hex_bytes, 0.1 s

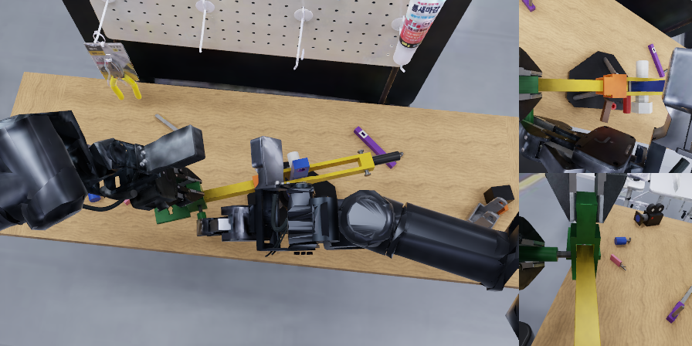R -88 864 234, -71 69 12, 70 69 17, 15. L -113 815 286, 50 85 14, 22 3 -97, 16. Camera 1164, 0 93 36, 100 0 0

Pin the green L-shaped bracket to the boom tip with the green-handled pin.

821800808800800800FFF800800800800800800FFF
